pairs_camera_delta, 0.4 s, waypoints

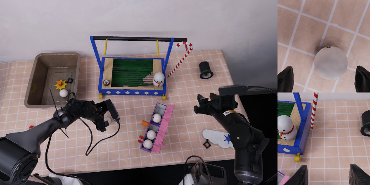R 245 16 654, -14 -42 90, 99 -11 10, 39. L -161 120 830, 19 31 93, 45 81 -37, 64. Camera 856, 2 -43 -90

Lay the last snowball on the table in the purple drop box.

R: position x=+0 y=+0 z=+0 rotation rx=+0.0 ry=+0.1 rz=+0.0 grip=+1 | L: position x=+7 y=+11 z=+23 rotation rx=-0.7 ry=+0.5 rz=+0.9 grip=-1
